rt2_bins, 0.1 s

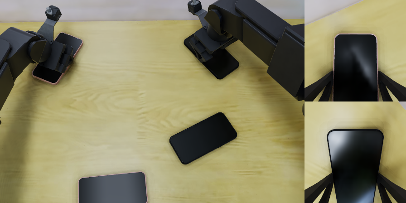R 603 -201 16, 7 2 -100, 50 -87 1, 73. L 637 199 18, 41 -23 -88, -51 -86 -1, 73. Camera 117 14 760, 43 -5 -90, -12 -99 0

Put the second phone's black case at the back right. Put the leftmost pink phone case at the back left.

0 128 128 128 128 128 128 172 128 127 128 127 128 129 171
